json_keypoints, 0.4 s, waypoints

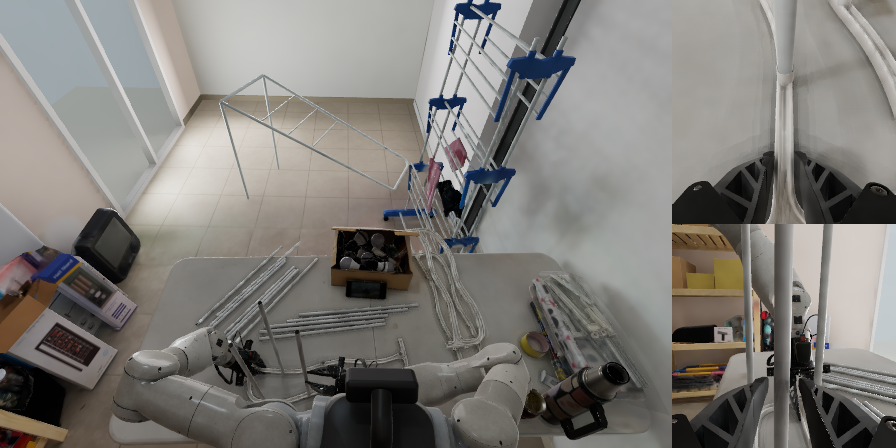R 193 157 180, 13 99 0, 99 -13 0, 26. L 267 343 13, -2 -53 -85, -100 3 0, 14. Camera -107 80 1196, 68 1 -74, 3 -100 1
{"right": {"points": [176.8, 37.7, 180.1, 169.7, 159.7, 179.5, 215.4, 153.6, 179.7]}, "left": {"points": [269.2, 407.1, 114.9, 250.1, 343.6, 13.4, 284.5, 342.4, 13.5]}}

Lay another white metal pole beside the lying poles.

{"right": {"points": [179.1, 46.4, 180.3, 174.0, 168.2, 179.7, 215.9, 162.6, 179.9]}, "left": {"points": [269.0, 407.2, 114.8, 257.3, 343.3, 13.4, 277.3, 342.7, 13.5]}}
